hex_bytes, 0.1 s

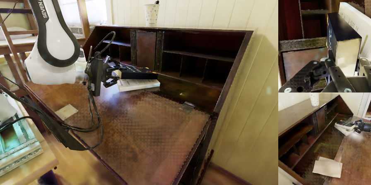R -74 218 597, 79 22 57, -20 97 -10, 30. Camera 292, 0 48 88, 100 1 0

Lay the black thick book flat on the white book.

7FF7F9804800800800FF4
